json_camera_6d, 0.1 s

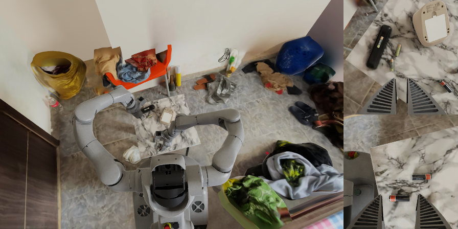R -81 225 1443, -34 45 83, 1 -88 48, 74. L -229 26 1463, 12 37 92, 75 57 -32, 24. Camera 1408, -1 -48 -87
{"right": {"position": [-0.081, 0.225, 1.443], "rotation": [-0.941, -0.169, -0.292, 0.008, -0.876, 0.482], "gripper": 0.074}, "left": {"position": [-0.229, 0.026, 1.463], "rotation": [0.647, -0.733, 0.211, 0.754, 0.572, -0.323], "gripper": 0.024}}

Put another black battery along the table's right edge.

{"right": {"position": [-0.083, 0.231, 1.448], "rotation": [-0.941, -0.170, -0.293, 0.007, -0.874, 0.485], "gripper": 0.074}, "left": {"position": [-0.229, 0.026, 1.463], "rotation": [0.646, -0.734, 0.211, 0.755, 0.571, -0.323], "gripper": 0.026}}
